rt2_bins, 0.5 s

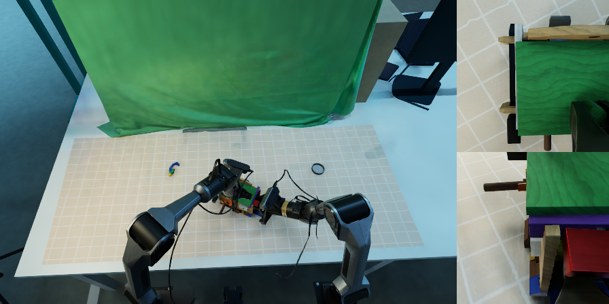R 323 -52 33, 40 78 -48, 89 -45 0, 23. L 328 23 110, 24 -12 -96, -44 -90 1, 14. Camera -112 33 1027, 56 0 -83, -2 -100 -2

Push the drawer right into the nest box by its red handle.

0 128 128 128 128 129 127 196 129 128 128 127 128 127 194
